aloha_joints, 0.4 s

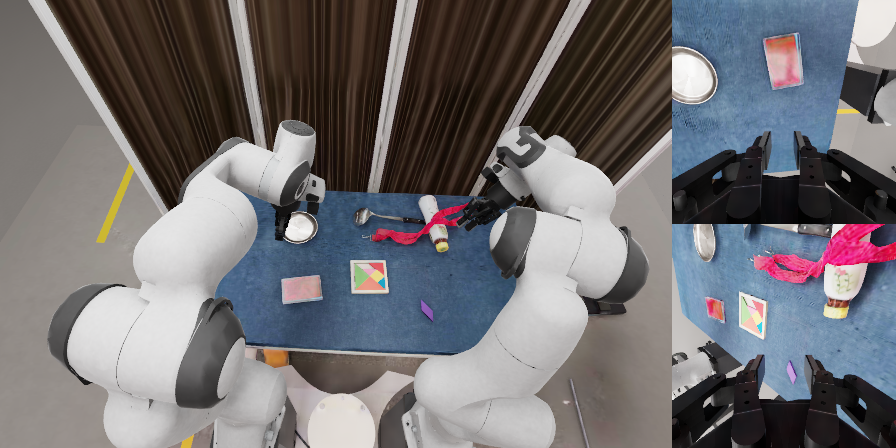R joints -19 22 -3 -104 26 95 -92, 516 -335 207, -28 56 -78, 18 -76 -62, 40. L joints -10 -17 -2 -138 9 110 28, 395 202 288, -15 19 -97, -99 -5 14, 24. Camera -127 35 1111, 56 2 -83, 7 -100 2
[-0.174, -0.304, -0.033, -2.408, 0.155, 1.913, 0.481, 0.28, -0.332, 0.390, -0.047, -1.818, 0.457, 1.657, -1.611, 0.47]

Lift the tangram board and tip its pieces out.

[-0.316, 0.110, -0.111, -2.101, 0.311, 1.850, 0.161, 0.28, -0.332, 0.390, -0.047, -1.818, 0.457, 1.657, -1.611, 0.47]
